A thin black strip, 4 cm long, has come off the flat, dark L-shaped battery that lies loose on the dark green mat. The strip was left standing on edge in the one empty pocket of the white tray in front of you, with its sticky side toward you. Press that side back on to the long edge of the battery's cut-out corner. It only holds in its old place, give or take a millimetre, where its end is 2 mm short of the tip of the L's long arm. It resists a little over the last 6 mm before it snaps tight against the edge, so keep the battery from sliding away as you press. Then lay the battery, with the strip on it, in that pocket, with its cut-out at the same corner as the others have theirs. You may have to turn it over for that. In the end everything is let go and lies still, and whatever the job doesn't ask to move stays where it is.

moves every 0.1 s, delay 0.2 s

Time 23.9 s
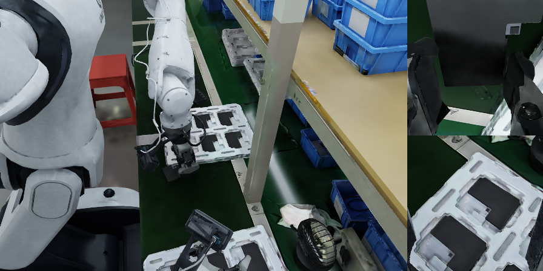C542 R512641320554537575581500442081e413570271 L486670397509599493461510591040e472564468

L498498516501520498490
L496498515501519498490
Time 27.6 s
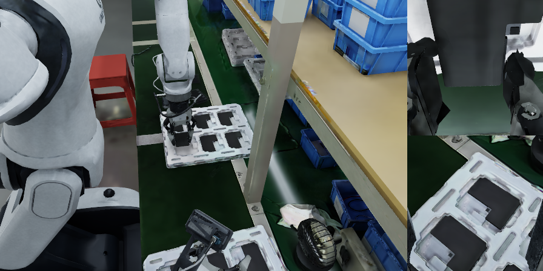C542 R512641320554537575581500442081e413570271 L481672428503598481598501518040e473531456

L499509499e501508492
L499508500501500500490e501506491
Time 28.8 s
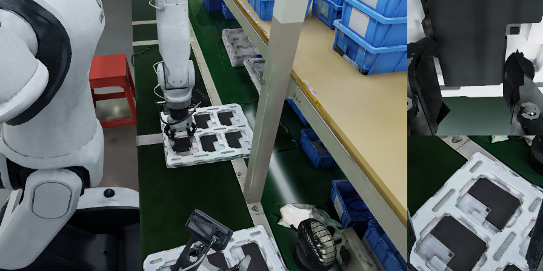C542 R512641320554537575581500442081e413570271 L481679429503598482598501519040e474537453

L500500500500500500511
L500500500500500500509
hold
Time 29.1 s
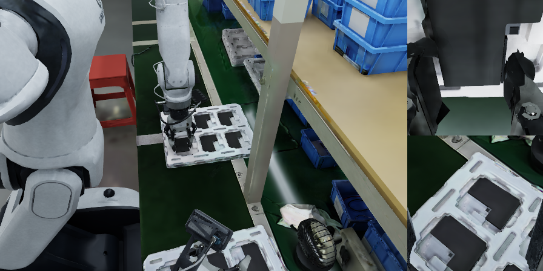C542 R512641320554537575581500442081e413570271 L481679429503598482598501519045e474537453

hold
hold
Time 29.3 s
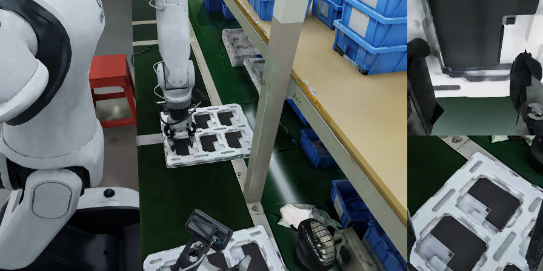C542 R512641320554537575581500442081e413570271 L481679429503598482598501519050e474537453

hold
L500492500
L500485500
L499475504500500500540
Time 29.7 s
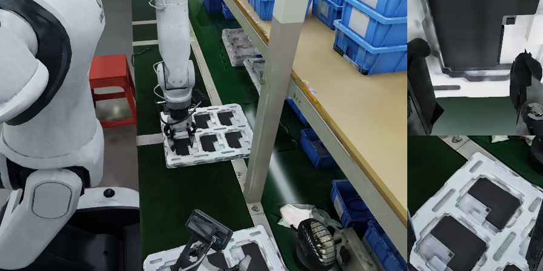C542 R512641320554537575581500442081e413570271 L481678429503598482598500519050e474537453

L497468509500499500540
L497468514500499500540
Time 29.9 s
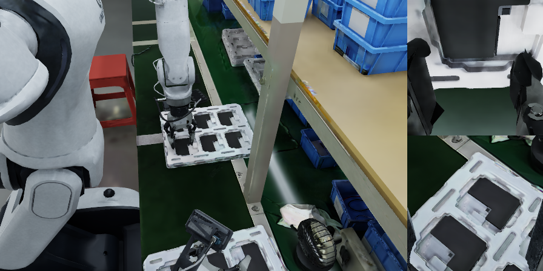C542 R512641320554537575581500442081e413570271 L481675429503598483598500518055e473533454

L496472516500500500530
L497485510500500500518
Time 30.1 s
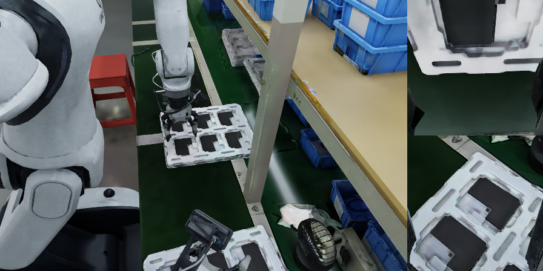C542 R512641320554537575581500442081e413570271 L480669432503598483598500519086e472527455

L498495504500500500508
Le499499495
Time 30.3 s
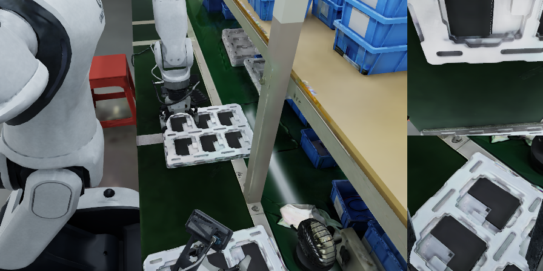C542 R512641320554537575581500442081e413570271 L480665434503598482598500519102e470523456

Le499499495
hold
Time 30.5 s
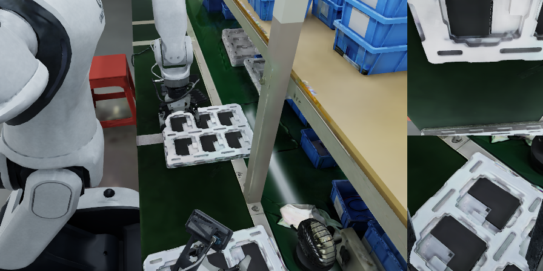C542 R512641320554537575581500442081e413570271 L480663435503598482598500519110e470522457

hold
hold
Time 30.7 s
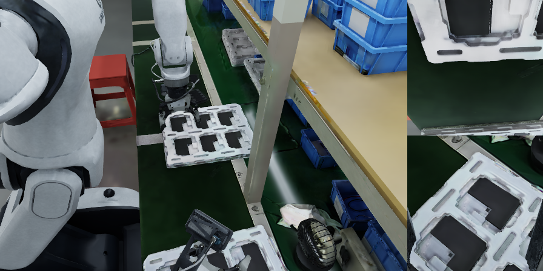C542 R512641320554537575581500442081e413570271 L480663435504598482598500519110e470522456

hold
hold
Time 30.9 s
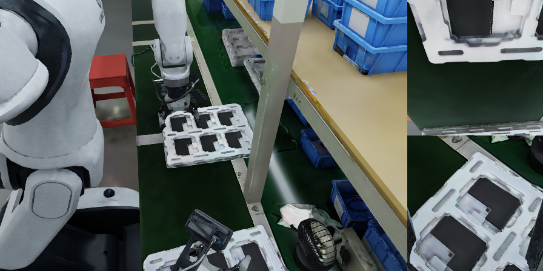C542 R512641320554537575581500442081e413570271 L480663435503598482598500519110e470522456

hold
hold
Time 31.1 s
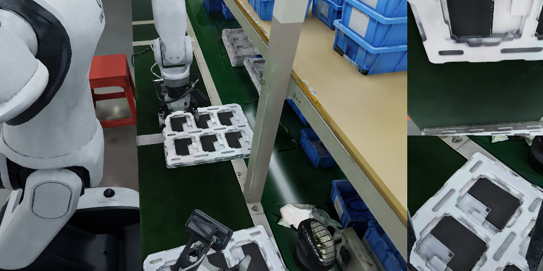C542 R512641320554537575581500442081e413570271 L480663435503598482598500519110e470522456

hold
hold
